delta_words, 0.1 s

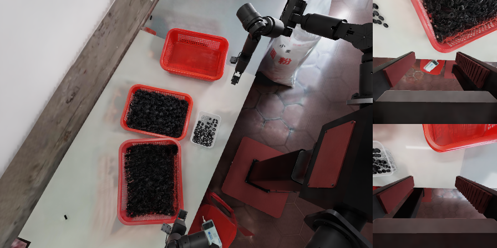R 248 1070 513, 0 100 0, 39 0 92, 86. L -40 1061 -171, -3 100 3, 39 -2 92, 86. Camera 1245, 0 97 24, 100 0 0

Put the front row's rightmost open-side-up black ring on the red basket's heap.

R left 5 up 1 near 11 ccw 1 close 40 L right 1 down 1 near 2
